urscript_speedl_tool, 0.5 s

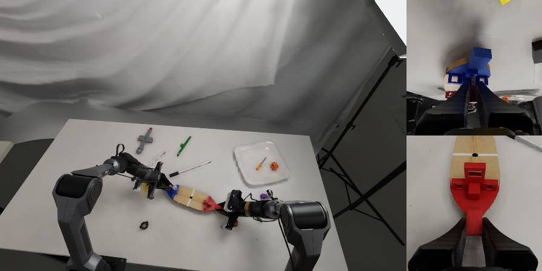R 96 892 339, -72 64 26, 34 0 94, 18. L -126 857 419, 71 70 -9, 12 0 99, 10. Camera 919, 2 77 64, 100 -3 0

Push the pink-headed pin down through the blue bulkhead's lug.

speedl(in_tool([0.000, 0.000, 0.000, 0.00, 0.00, 0.00]), a=5) # right
rq_move(244) # right
speedl(in_tool([0.006, 0.001, 0.007, 0.00, 0.00, 0.00]), a=5) # left
rq_move(255) # left
